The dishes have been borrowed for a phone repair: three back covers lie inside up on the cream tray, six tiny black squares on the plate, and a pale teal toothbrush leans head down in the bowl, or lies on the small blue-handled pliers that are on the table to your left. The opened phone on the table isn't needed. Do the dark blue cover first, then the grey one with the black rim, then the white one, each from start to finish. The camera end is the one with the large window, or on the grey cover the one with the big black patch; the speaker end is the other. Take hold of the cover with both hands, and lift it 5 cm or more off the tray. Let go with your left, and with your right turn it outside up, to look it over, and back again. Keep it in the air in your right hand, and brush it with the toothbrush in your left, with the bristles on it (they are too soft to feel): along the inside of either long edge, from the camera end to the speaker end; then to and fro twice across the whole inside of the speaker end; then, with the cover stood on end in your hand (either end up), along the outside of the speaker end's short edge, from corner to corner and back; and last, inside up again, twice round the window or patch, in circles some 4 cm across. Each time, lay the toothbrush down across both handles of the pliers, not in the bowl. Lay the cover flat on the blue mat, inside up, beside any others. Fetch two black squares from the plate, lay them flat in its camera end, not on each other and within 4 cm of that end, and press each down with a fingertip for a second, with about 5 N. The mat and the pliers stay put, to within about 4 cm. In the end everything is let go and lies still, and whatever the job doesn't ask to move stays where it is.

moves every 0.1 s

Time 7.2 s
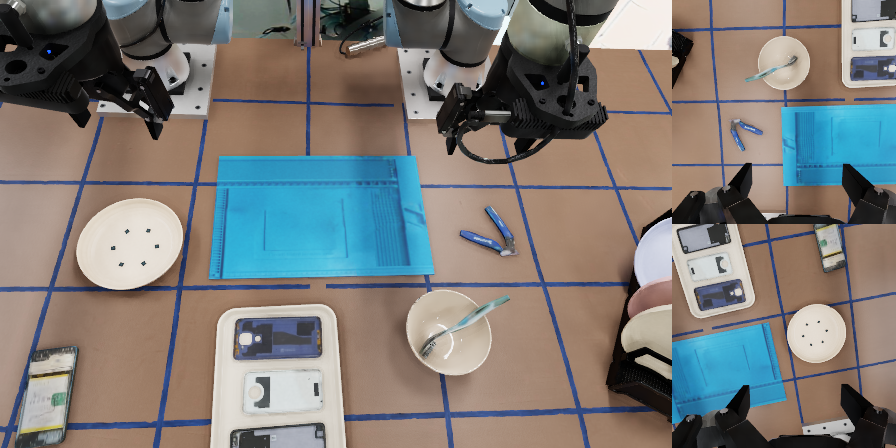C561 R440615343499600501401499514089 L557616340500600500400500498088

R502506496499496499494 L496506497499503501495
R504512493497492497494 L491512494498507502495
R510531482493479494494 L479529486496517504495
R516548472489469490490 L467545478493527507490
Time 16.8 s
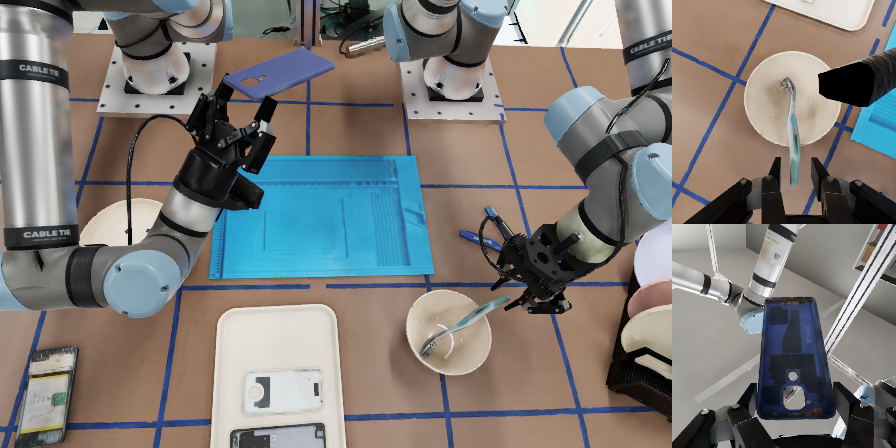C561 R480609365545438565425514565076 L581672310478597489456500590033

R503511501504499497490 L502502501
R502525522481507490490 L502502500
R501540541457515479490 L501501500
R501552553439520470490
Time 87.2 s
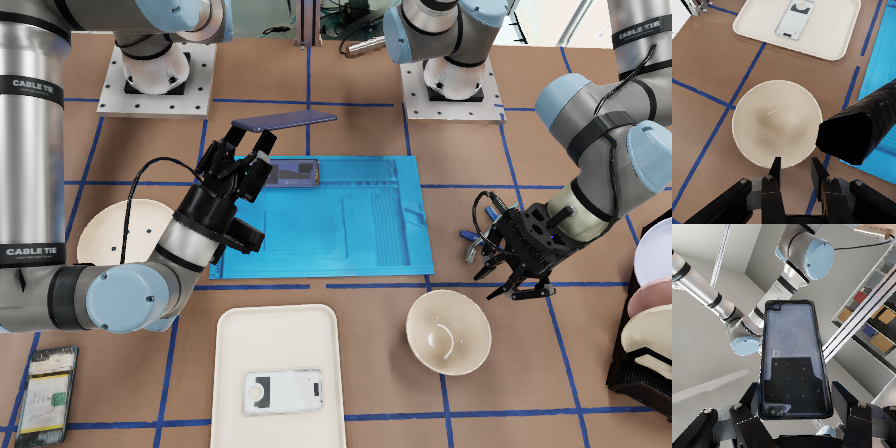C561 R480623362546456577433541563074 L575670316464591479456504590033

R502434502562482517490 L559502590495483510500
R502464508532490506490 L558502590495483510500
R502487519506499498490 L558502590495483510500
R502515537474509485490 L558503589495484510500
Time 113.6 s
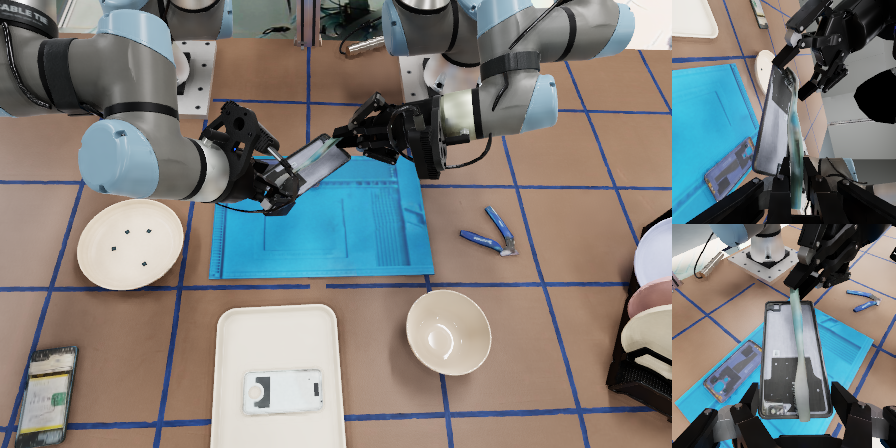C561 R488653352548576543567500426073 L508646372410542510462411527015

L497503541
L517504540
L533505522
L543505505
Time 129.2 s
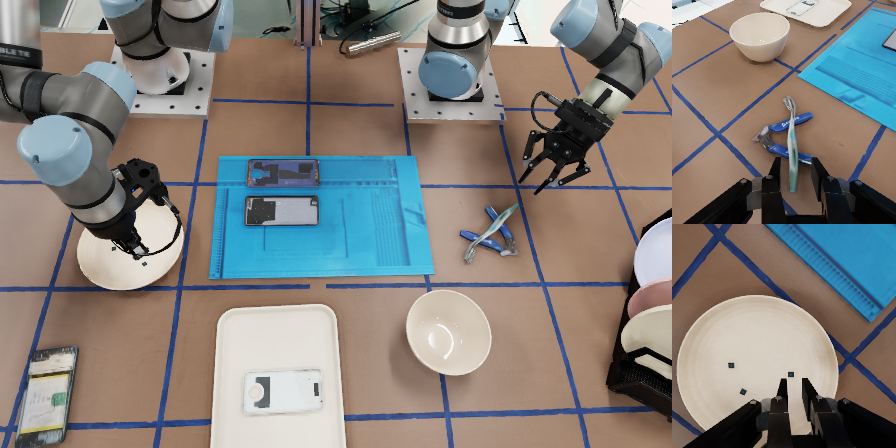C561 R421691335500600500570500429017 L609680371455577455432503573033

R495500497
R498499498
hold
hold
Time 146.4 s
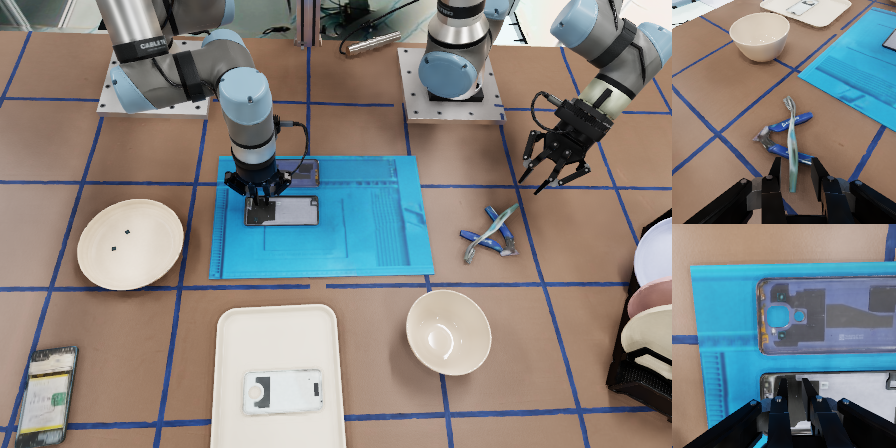C561 R474702372500600500600500504017 L609680371455577455432503573033

R500490482
R500491463
R500496460
R499501464
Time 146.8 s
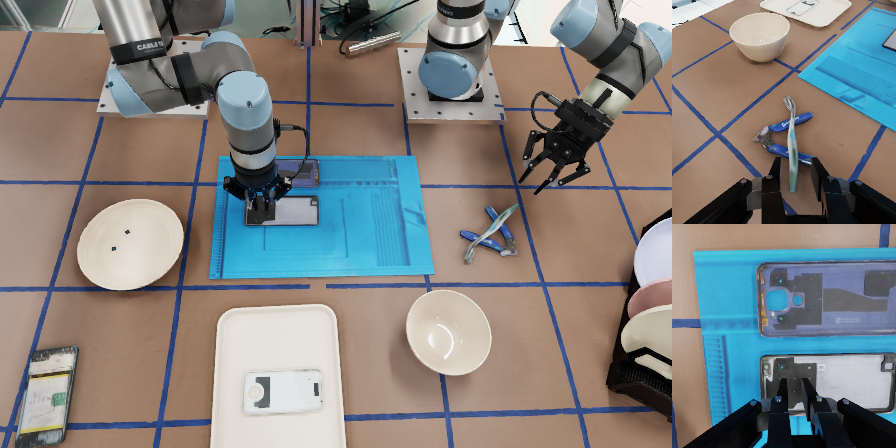C561 R475700366500600500600500504017 L609680371455577455432503573033

R499504477
R499506488
R499506494
R499505497
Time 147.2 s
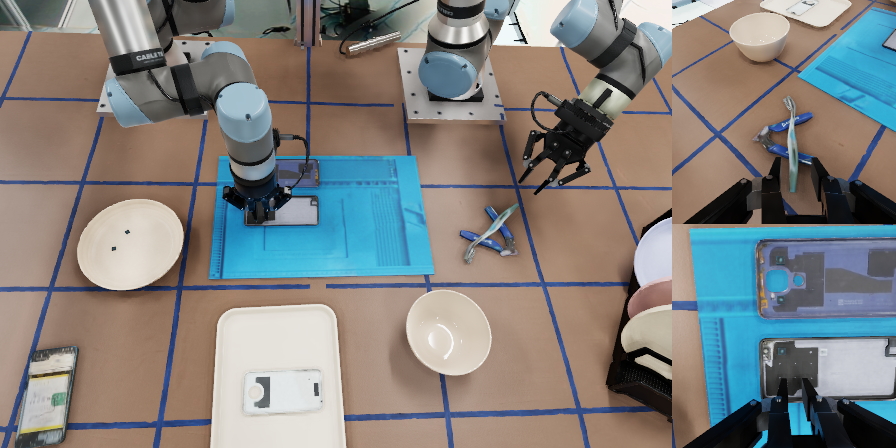C561 R475701363500600500600500504017 L609680371455577455432503573033

R499504497
R499504498
R499503499
R499503499
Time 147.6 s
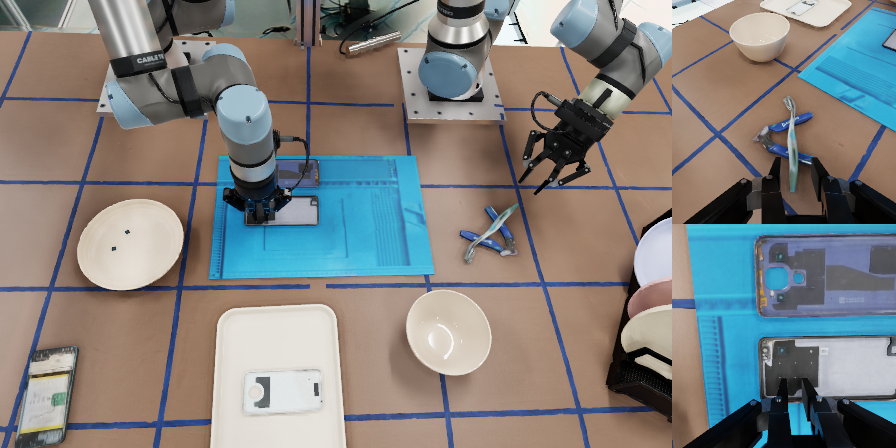C561 R475701362500600500600500504017 L609680371455577455432503573033

R499502499
hold
hold
hold
hold
hold
hold
R500501500
hold
hold
hold
R500500500
hold
hold
hold
hold
hold
hold
hold
hold
R500499500
hold
R500498501
R500498501
R500499501
hold
R500500500
hold
hold
hold
hold
hold
hold
hold
R500501500
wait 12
R500501501
hold
hold
hold
hold
hold
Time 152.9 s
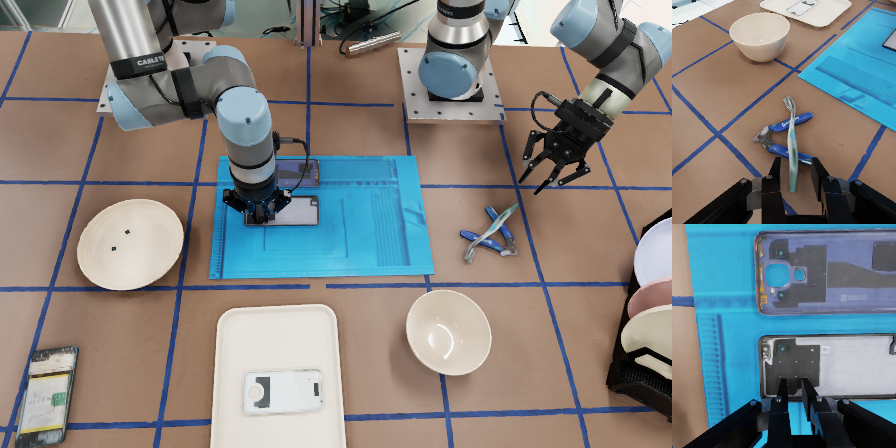C561 R475702362500600500600500504017 L609680371455577455432503573033

R500500500
hold
hold
hold
hold
hold
hold
hold
hold
hold
R500499500
hold
R501498500
R501498500
R501498500
hold
R501499500
R501500500
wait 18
R500493500 L495499495500501500540
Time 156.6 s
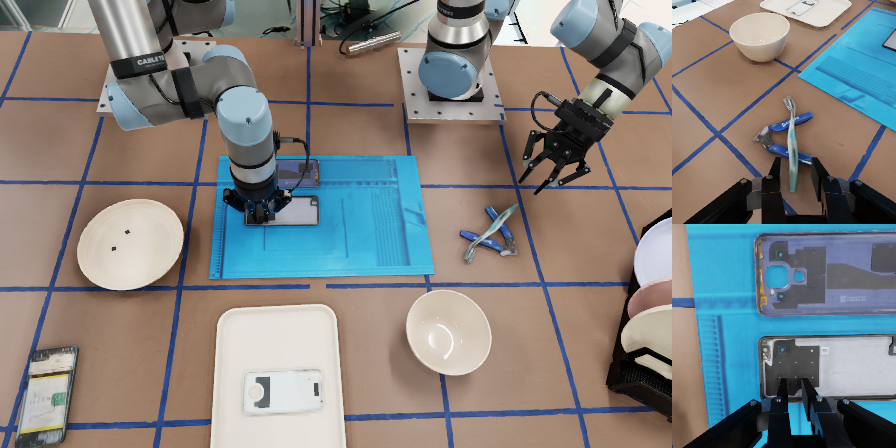C561 R475702362500600500600500504017 L609680371455577455432503573033

R500485500 L489499491500502499540
R500482496 L473497478501505499540
R501480492 L459495466501507498540
R501477481500503499540 L442493453502510497537
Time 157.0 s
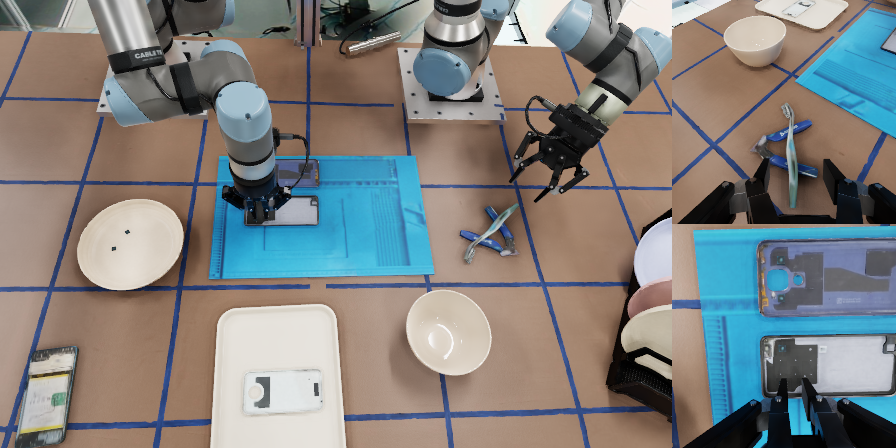C561 R475699362500600501600500504017 L604680366454578457434503575064

R500475471502507497540 L428492443502513497521
R499476456505515494540 L419490435502514496506
R498477443508523491540 L413490431502515496505
R498482432511532488540 L409491429502515496500
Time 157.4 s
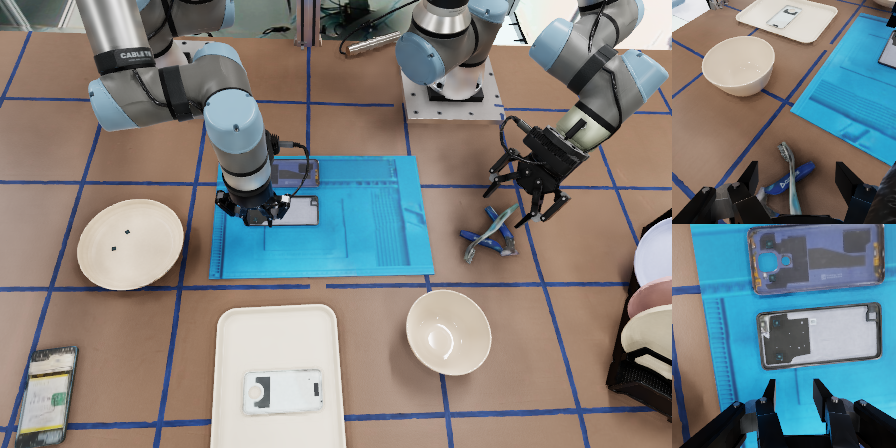C561 R475694353504600504600496493048 L587677351452580464443503582078

R497486425514538486538 L407491428502516496500
R496489420516542485522 L406493428502516496500
R496490417517545484521 L406495428502516496500
R495491416517546484517 L406497428502516496500
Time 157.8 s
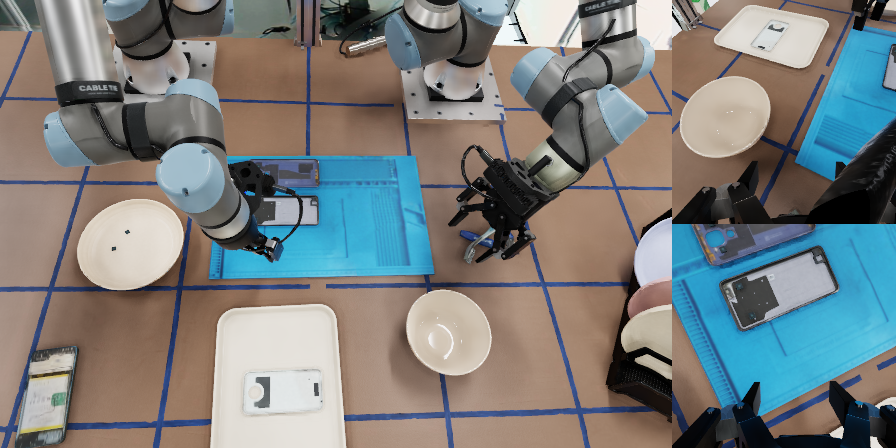C561 R475691335519597513591488460074 L566675333450582472455503589078

R495492415517546483507 L406499428502516496500
R495492415517546483500 L406500428502516496500
R495492414517546483500 L406500428502515496500
R495492414517547483500 L407504429502516496500
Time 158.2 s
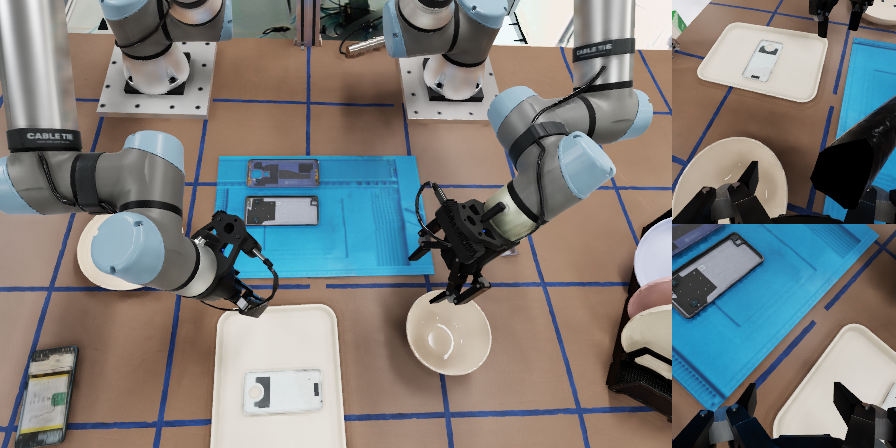C561 R475690315537591516567486427078 L544675314450584480467503594078

R495492414517547483500 L408507430502516496500
R496492415517546483500 L409515431502516496500
R496493416517545484500 L410523432502516495500
R500498422515539485500 L414532434502516495500
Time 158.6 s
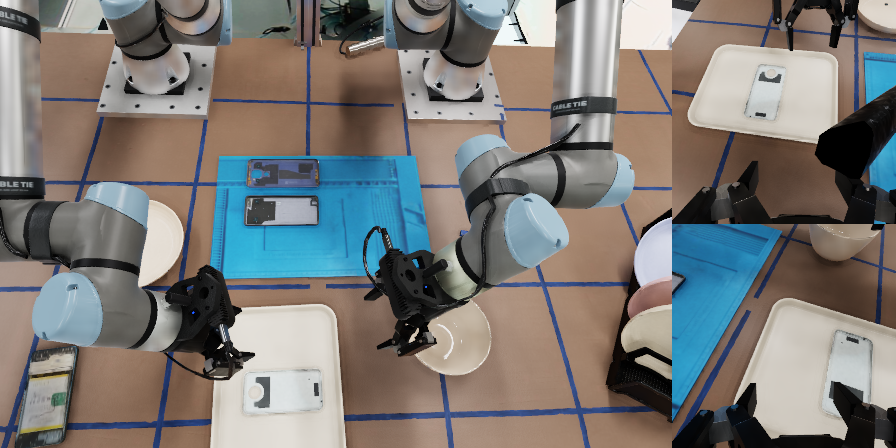C561 R475688295554583511532492406078 L524678297451586488480502598078

R505502429513534487500 L417539437502515496500
R511509442509525491500 L427542445502513496500
R515514454506517494500 L437544453502510497500
R515514468503510496500 L453537465501507498500
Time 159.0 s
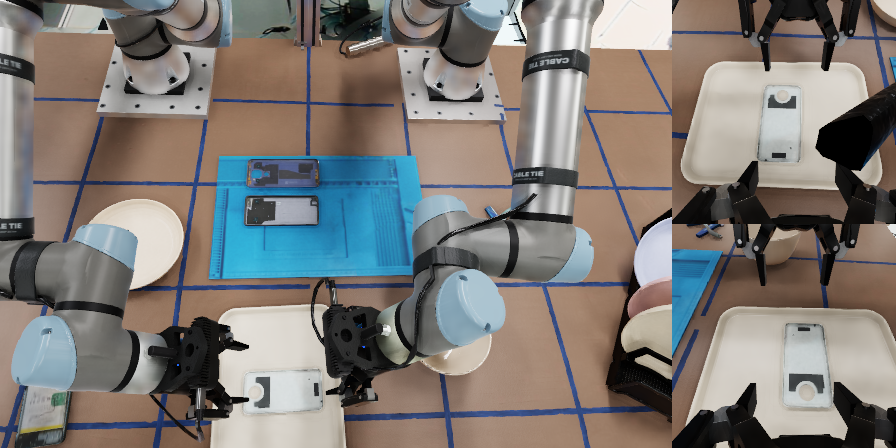C561 R478690280563577505509499400078 L506687282453588495491501600078

R514512478502505498500 L467531476501504499500
R511508486 L480521485
R507504492 L488513492
R504501495 L494507496
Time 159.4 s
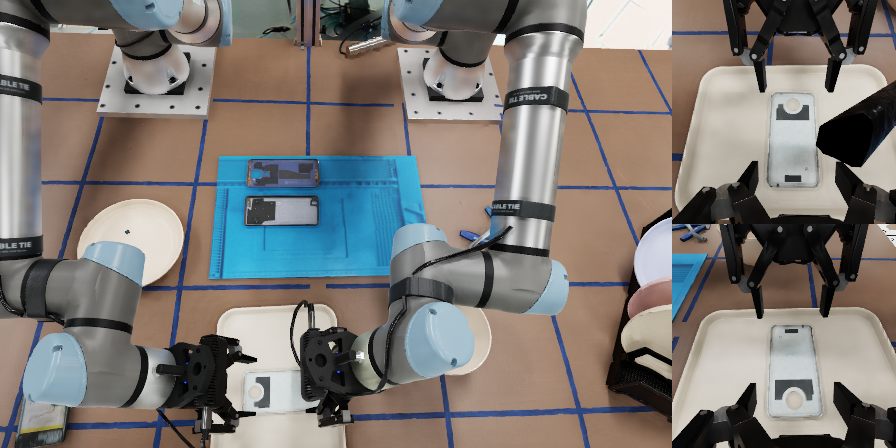C561 R481693276564577504506500400078 L500693277453588497494500600078

R502500497 L497504498
R501499498 L498502499
R501498498
R500498499
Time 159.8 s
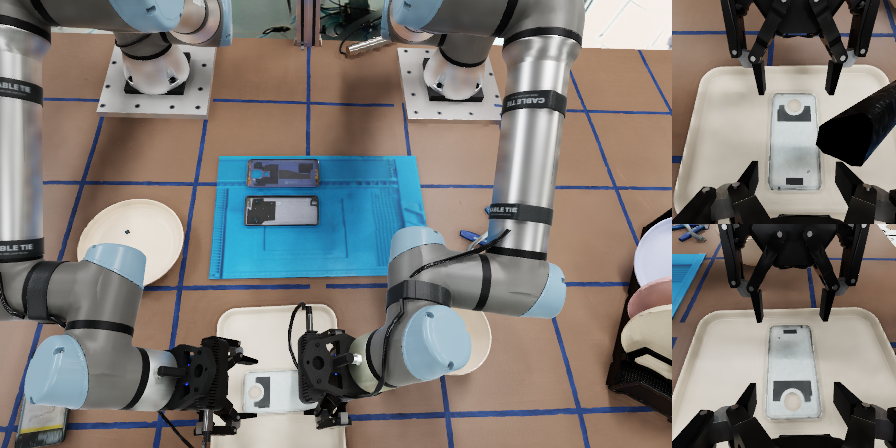C561 R481693276564577504506500400078 L500693277453588497494500600078

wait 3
R500502500 L501503501
R500505500 L501505501
R500512500 L501513501
R500520500 L501520501
R500525501 L500525500
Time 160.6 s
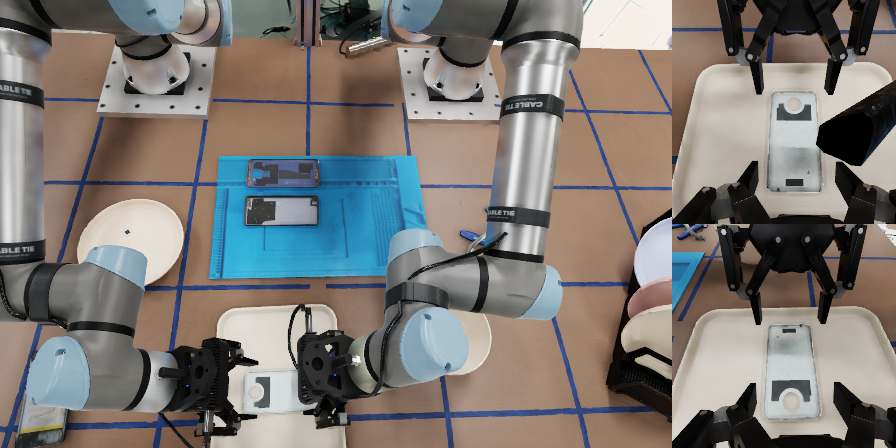C561 R481695276564577504506500400078 L500696277453588497494500600078

R500528501 L500527500
R500525501 L500524500
R500521501 L500520500
R499516501 L500514500
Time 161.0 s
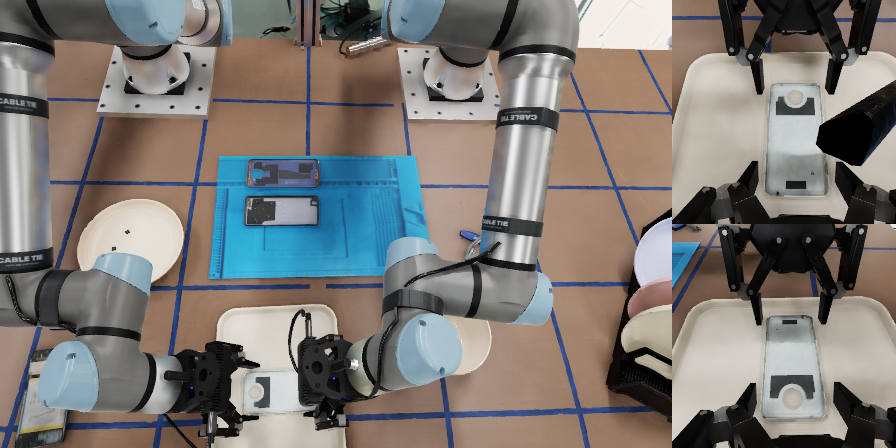C561 R481700276564577504506500400078 L500702277453588497494500600078

R499512501 L500510501
R499508501 L501506501
R499505501 L501504501
R499504501 L501502501
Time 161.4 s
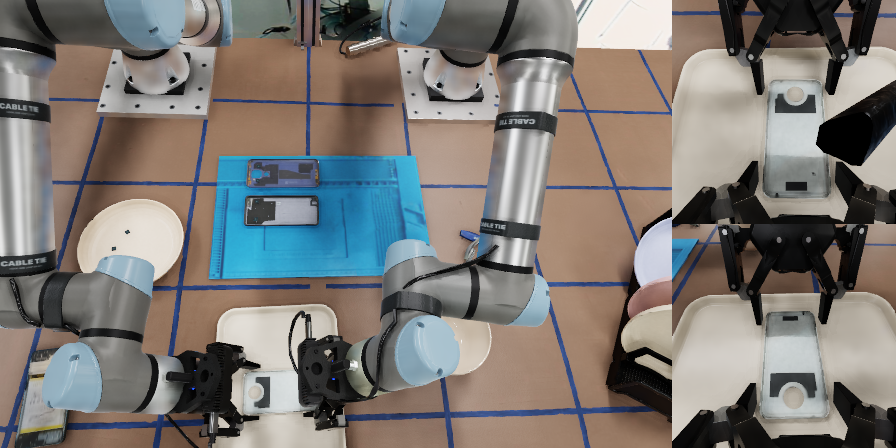C561 R481702276564577504506500400078 L500703277453588497494500600078

R499503501
R499502500500500500460 L500501500500500500460
R499501500500500500460 L500500499500500500460
R500501500500500500460 L500500499500500500460
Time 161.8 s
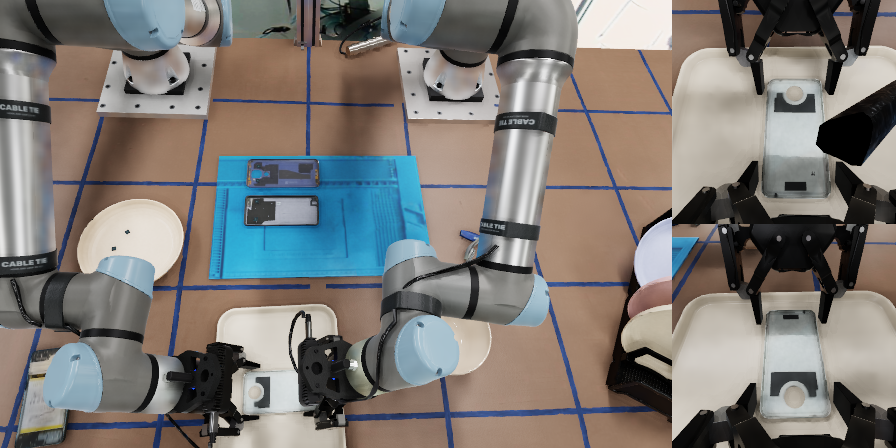C561 R481703276564577504506500400074 L500704277453588497494500600074

hold
R500495500500500500460 L500495499500500500460
R500491500500500500460 L500490500500500500460
R500477500500500500460 L500476500500500500460
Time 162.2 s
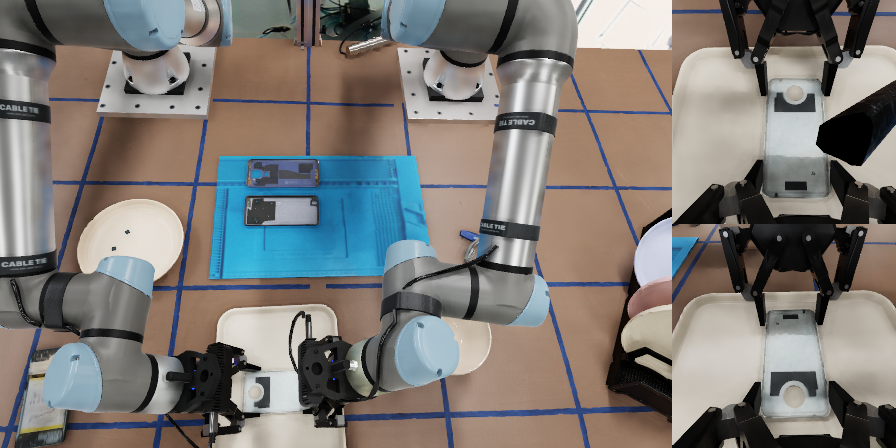C561 R481703276564577504506500400069 L500703277453588498494499600069

R500463500500500500460 L500462500
R500450500 L500450499
R500443499 L500443499
R500449499 L500449499
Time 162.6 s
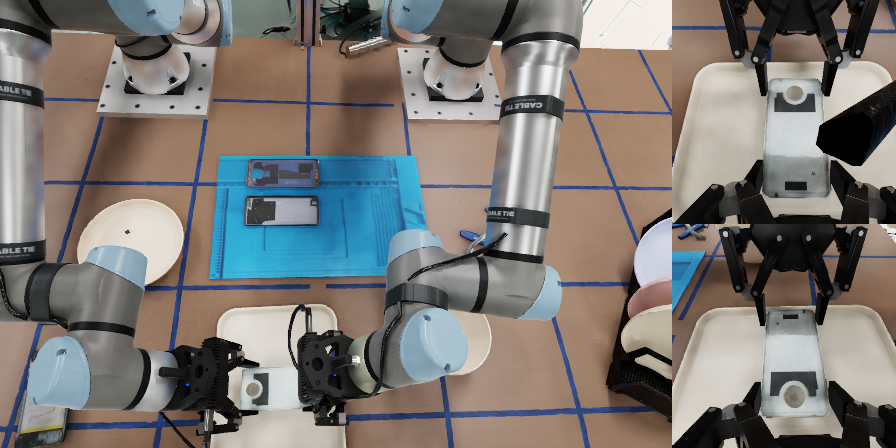C561 R481693276564576504506500400069 L500694277453588498494499600069

R500457499 L500457499
R501470500 L500470499
R501480500 L500480499
R501487500 L500487499
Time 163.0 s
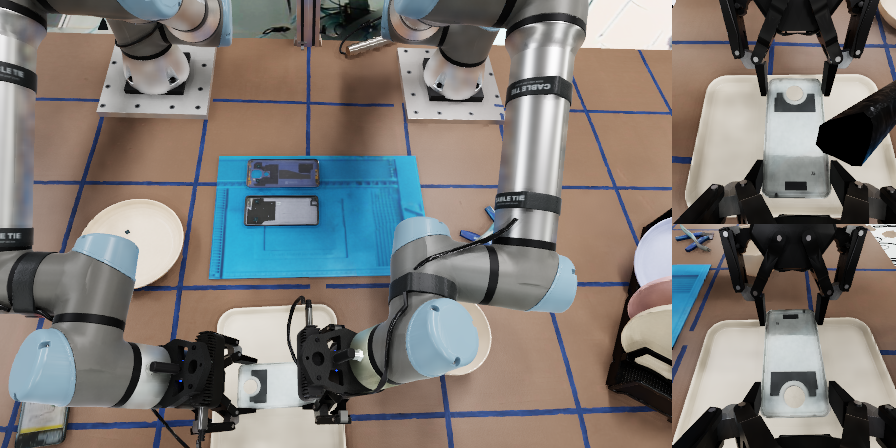C561 R481686276564576504506500400069 L500687277453588498494499600069

R501492500 L500492499
R501494499 L500494499
R501496500 L500497499
R500498500
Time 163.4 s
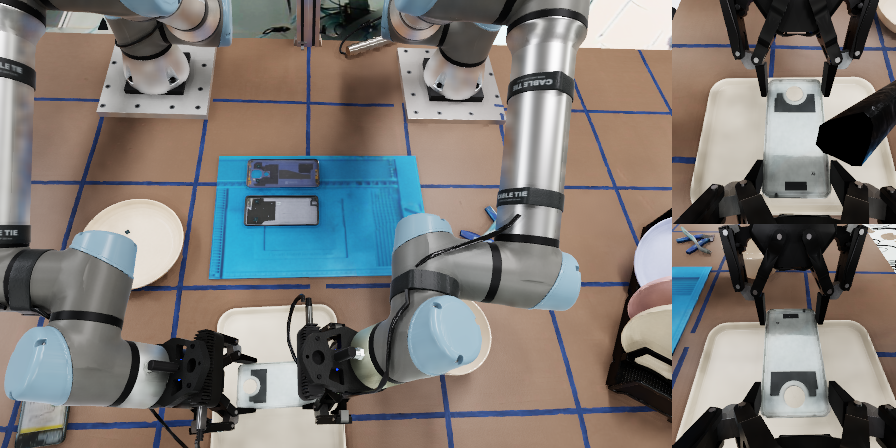C561 R481684276564576504506500400069 L500685277453588497494500600069

hold
hold
hold
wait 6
R501501500 L500502500500500500520
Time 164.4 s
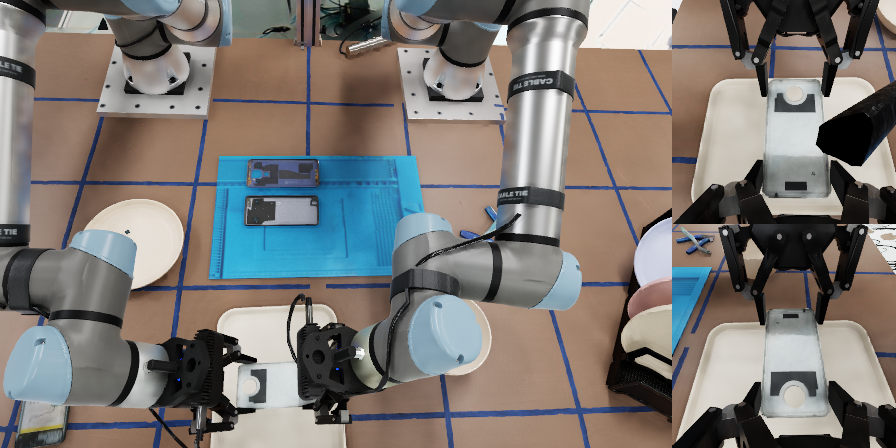C561 R481684276564577504506500400069 L500684277453588497494500600069

L500502500500500500520
L502501500500500500520
L503500501500500500520
L509493501500500498520
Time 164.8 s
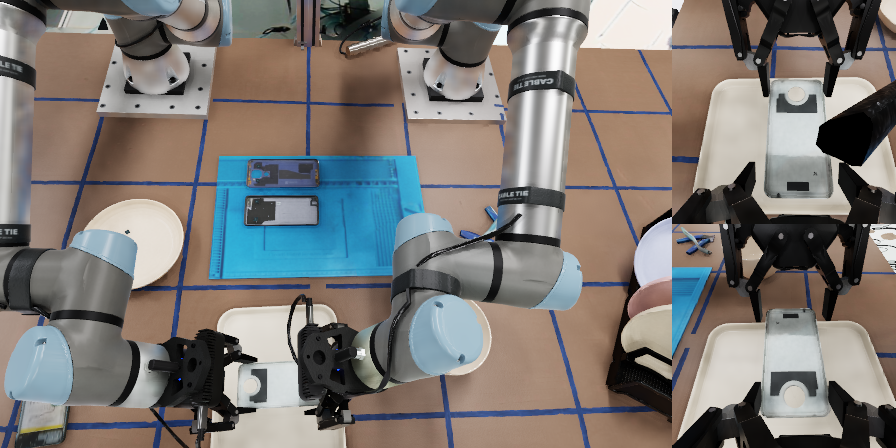C561 R481684276564577504506500400069 L500684276453588497494500600086

L514487502501500496506
L527477503501501492500
L539469502501501488500
R500496507504501500490 L558464502501500483500
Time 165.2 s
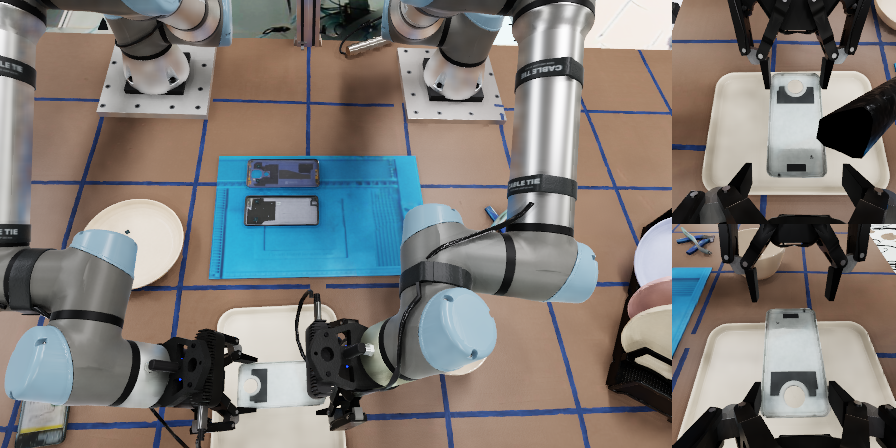C561 R481684276564577504506500400069 L506679277458591497494500600088

R501491515509502501490 L575462502501500479500
R503488540524505502490 L587466509501498479460
R504485562537508503490 L595470516500497481460
R506480591553511506490 L593479532500493488460
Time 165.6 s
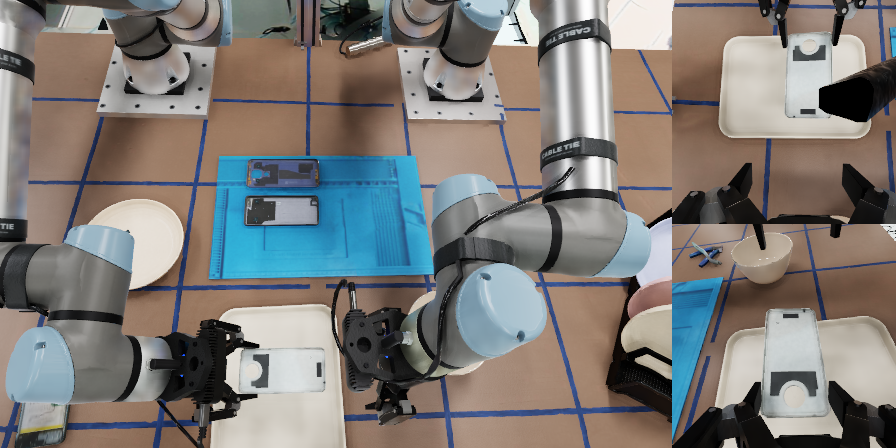C561 R482682284563576515502517401069 L525670279474596497492501600084

R507476613565513508490 L589488547499490495490
R507466629573514512490 L583495561498487501460
R506456637578513515490 L577500570497485506468
R505444638580511518490 L573504576496483509483
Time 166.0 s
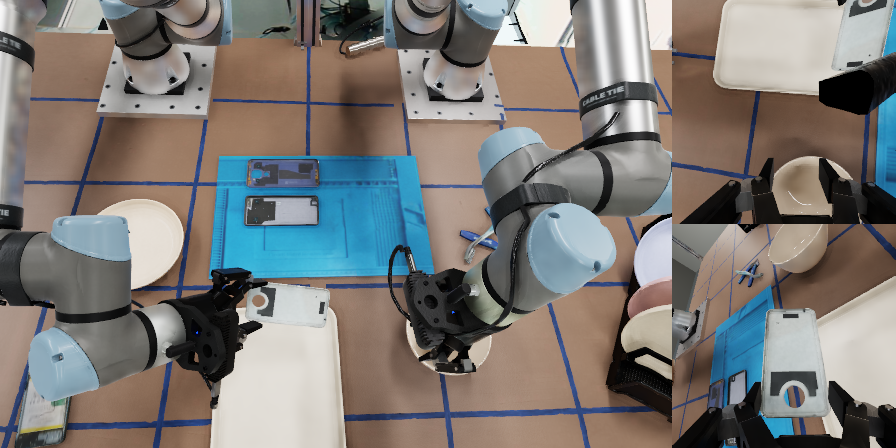C561 R482676313560564549488567427069 L545668292476597493483503598046

R504434636582509520490 L570505580496483511485
R502423628583506523490 L569506582496482512488
R501416620583503525490 L568507582496482512500
R499409605584499527490 L568507582496482512500
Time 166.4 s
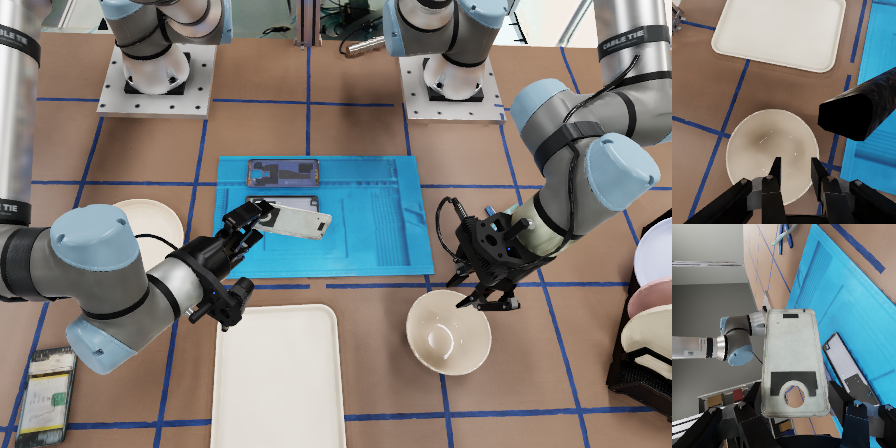C561 R482660344554531578468594486069 L562668311468594485468504595033

R499405592585496527490 L568507582496482512500
R498402572585492528490 L567507582496482512500
R498400555586489528490 L567506582496482512500
R498400530585485527490 L567506582495482513500
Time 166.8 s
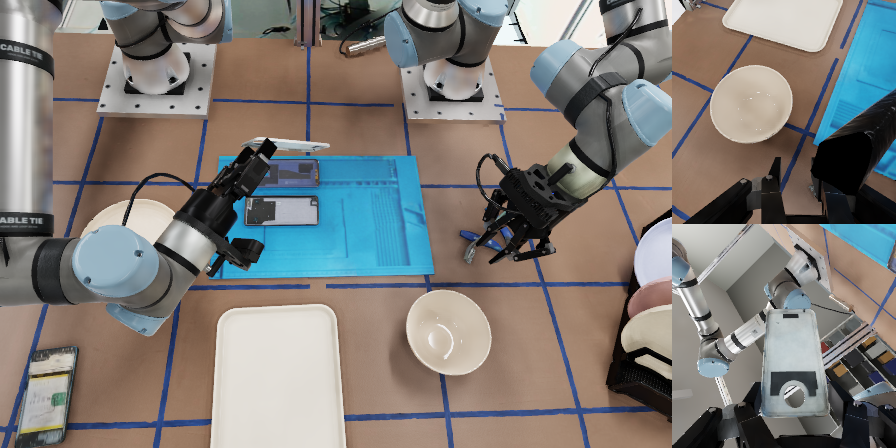C561 R481637364548484586445571544069 L578669331462589476453504588033

R498402510585482526490 L567506582495481513500
R499416492576481522490 L566507581495482513500
R500430479567482518490 L564509580496482512500
R500452482546487511490 L557516572496484511500
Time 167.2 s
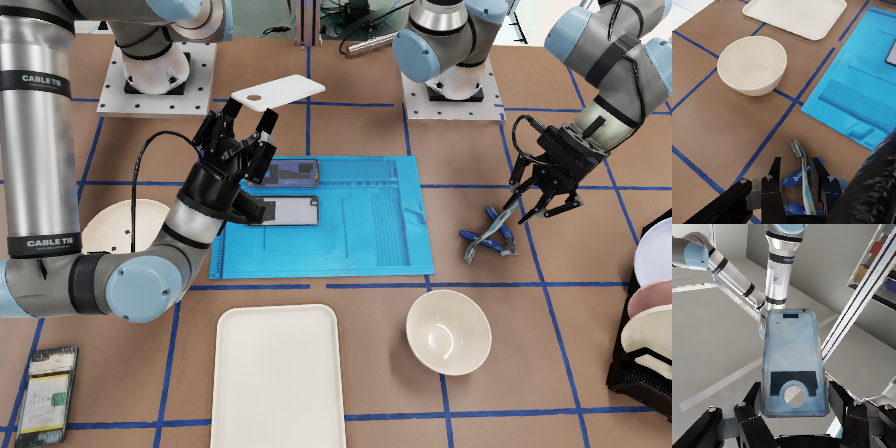C561 R481616365545443569426520565069 L595670351458584466440503580033

R500470489527493505490 L551522564497486509500
R500493510499501495490 L540534551498490507500
R500512529477509488490 L531543541499494505500
R500532545454515477490 L523548531499497503500
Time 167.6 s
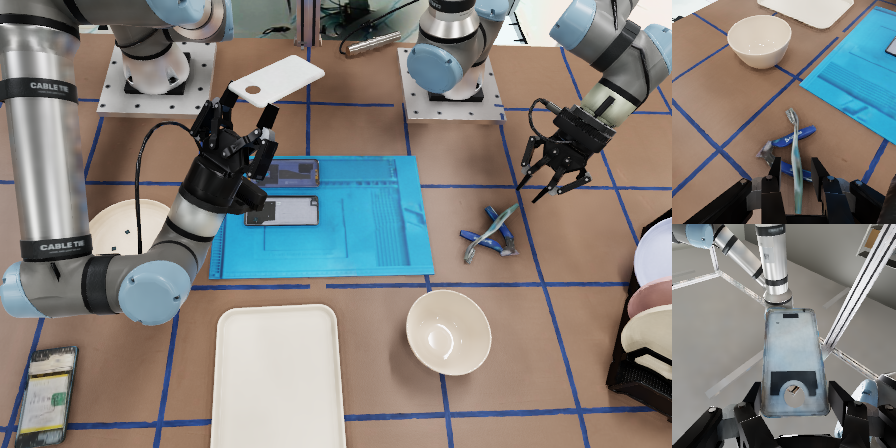C561 R481613366544438565426516565069 L605677364457581460433501574033

R501548555437519468490 L517549524
R501561552427519460490 L511542517
R502569545421517455490 L507534513
R503573530418512451490 L504523508
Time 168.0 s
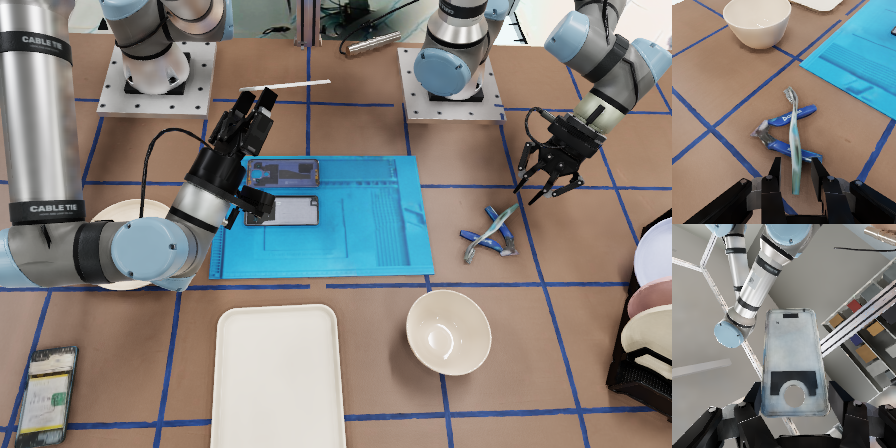C561 R480627378541467585450570551069 L609687369457580459432501573033

R504574516416508449490 L501514506
R506570499416501448490 L500508503
R507566485416496447490 L499505502
R508557470416489448490 L498503502
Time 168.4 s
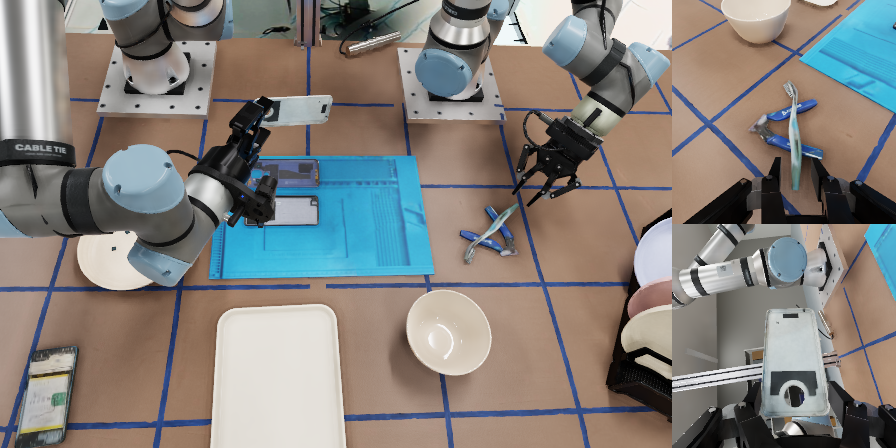C561 R482644380540512591492599491069 L610689370457580459432501573033

R510549458416484449490 L498503502
R511536446416478452490 L498502502
R512525437415474454490 L499501501
R512511434420472460490
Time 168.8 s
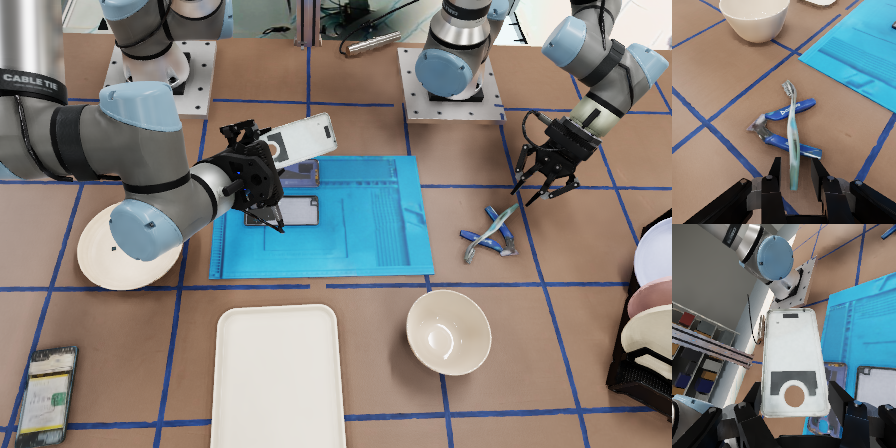C561 R484655369542553574536565433069 L609690370456580459432501574033

R512500433425470465490
R510493445440475474490
R508490456453479481490
R506491472469486489490
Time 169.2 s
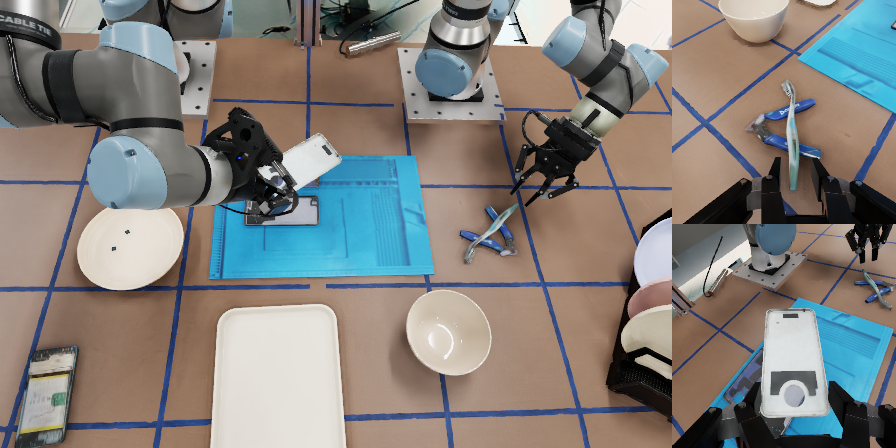C561 R488655355546575549563512423069 L609690370456580459432500574033

R504494484482492493490
R502496492490496497490
R501498497496498498490
hold
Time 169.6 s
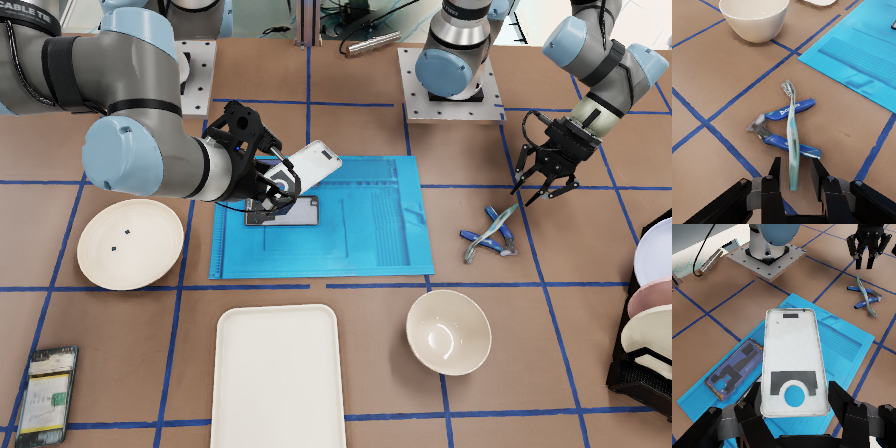C561 R488654352547578542567501426069 L609690370456580459432500574033

hold
hold
hold
hold
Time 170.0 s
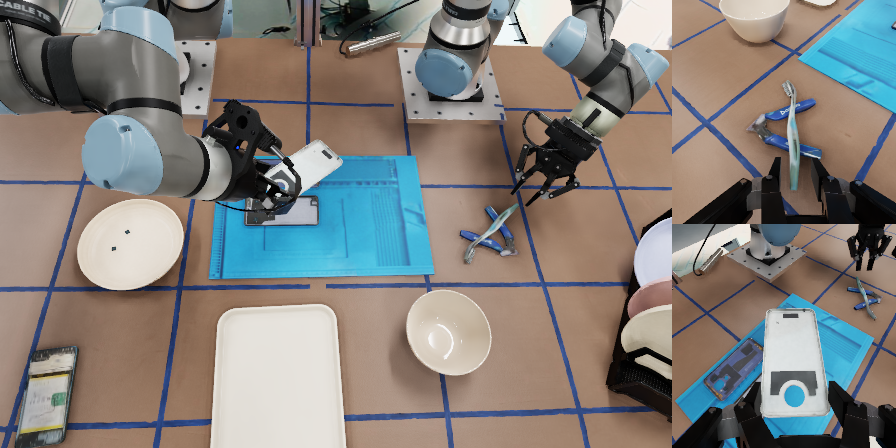C561 R488653352547578542567500426069 L609690370456580459432500574033

hold
L499503500
L498506499
L496513497
L494520496
L492526495
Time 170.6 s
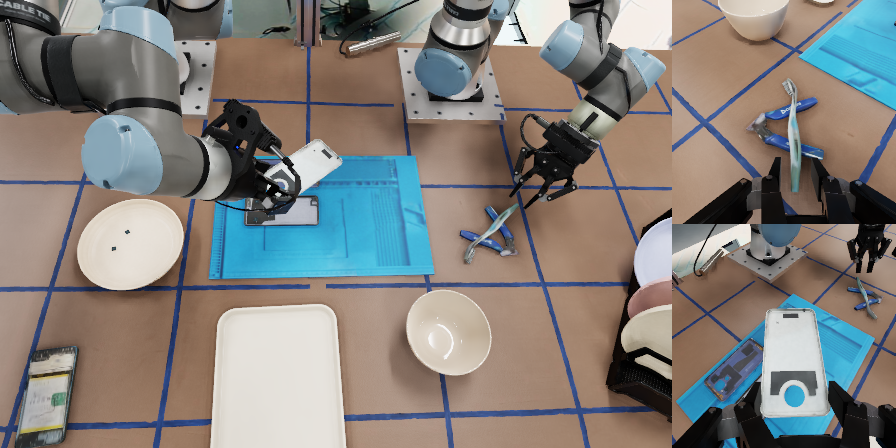C561 R488653352547577543567500426069 L609692369456580459432501574033

L491529494
L492527495
L493524496
L494518497
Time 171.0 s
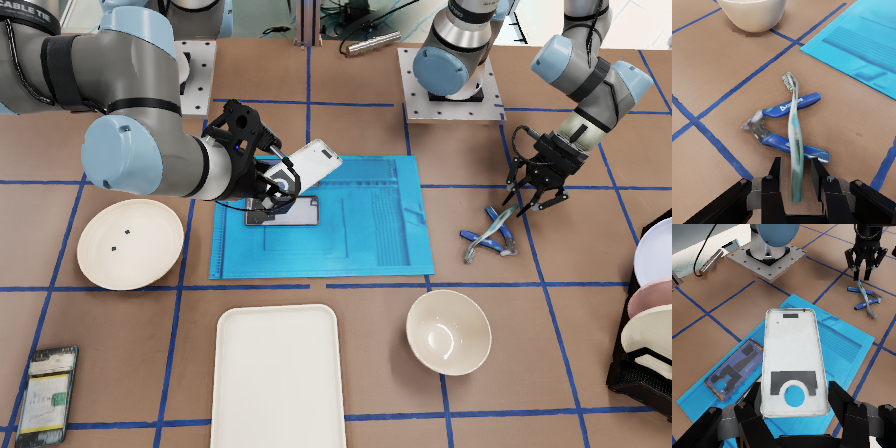C561 R488653352547577543567500426069 L607698368456580459432501574033

L496513498
L497508499
L498505500
L498503500
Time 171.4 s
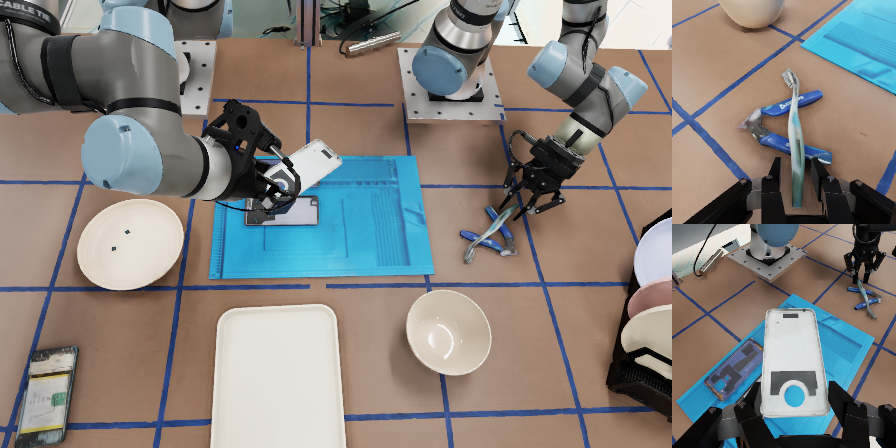C561 R488653352547577543567500426069 L607701367456580459432501574033

L498502501
L498501500501500500467
L499501500501500500467
L499501500500500500467
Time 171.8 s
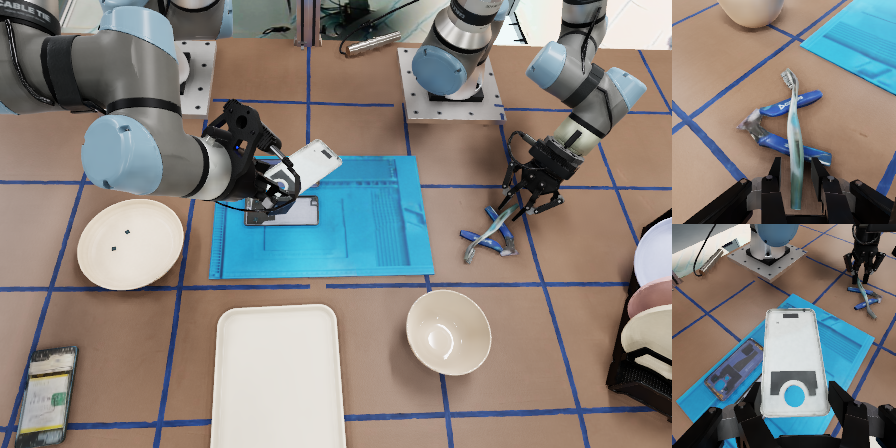C561 R488653352547577542567500426069 L606701367456580459432500574029

hold
L501494500500500500475
L501488500500500500485
L495470502502499502485
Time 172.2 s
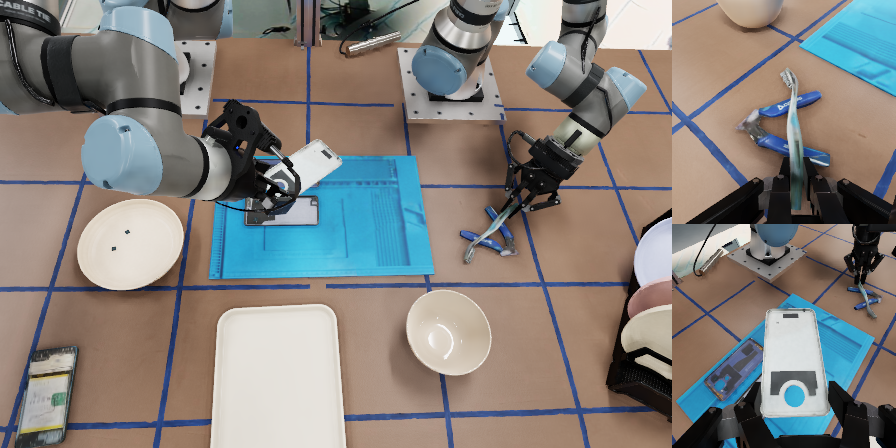C561 R488653352547577542567500426069 L606700368456580460432500574015

L490455502503499503485
L473439506509499507490
L457427509514498511490
L438421514520498515490
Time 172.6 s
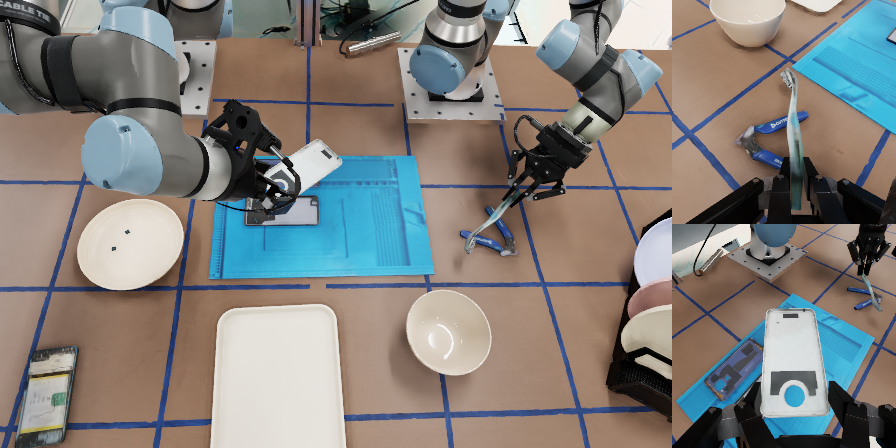C561 R488653352547577542567500426069 L601688368452580464432492573015

L423417517525498519490
L413416520528497521490
L407415521530497523490
L405415522531497523490
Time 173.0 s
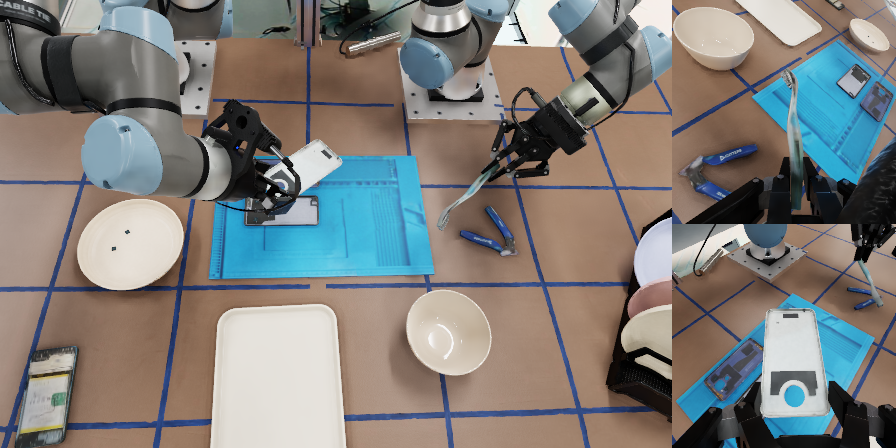C561 R488653352547577542567500426069 L581668372439576480434465567015

L404415522532497524490
L403417522531497523490
L403420522531497523490
L403434522529497521490
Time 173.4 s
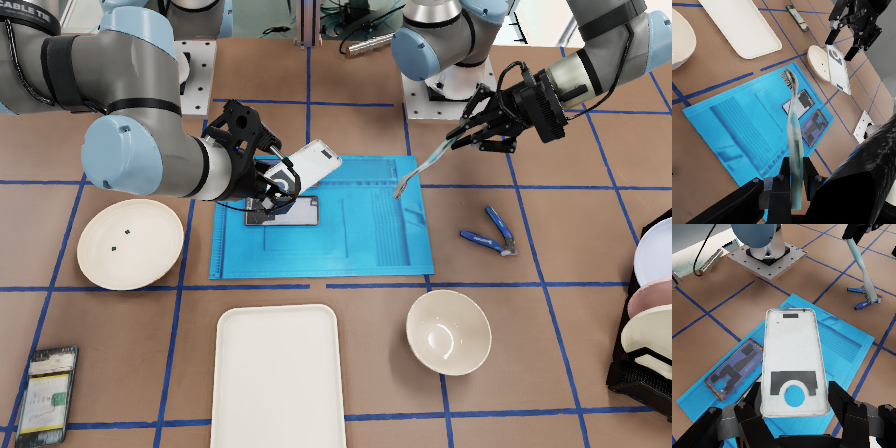C561 R488653352547577542567500426069 L558649376424565496443437552015

L402446522527497519490
L402466522523498517490
L402482521520498515490
L407494520517499513490
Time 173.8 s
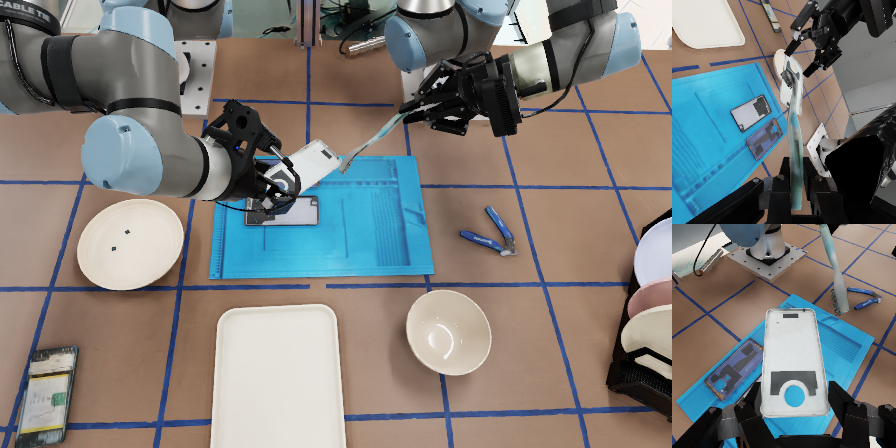C561 R488653352547577542567500426069 L534639380415552506453420537015

L413501519515499511490
L430503516512499509490
L446503512509499507490
L465502509506499505490
